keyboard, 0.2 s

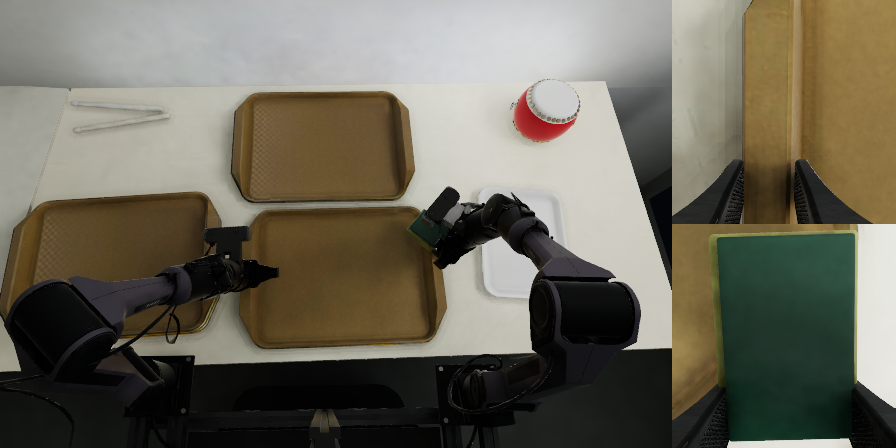R 256 870 300, -19 97 14, 65 2 76, 56. L -168 904 237, 8 95 29, 99 -10 4, 27. Camera 942, 2 93 36, 100 -2 0

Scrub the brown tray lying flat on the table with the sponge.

R> a29 r1 w2 q4 x41 L> x27
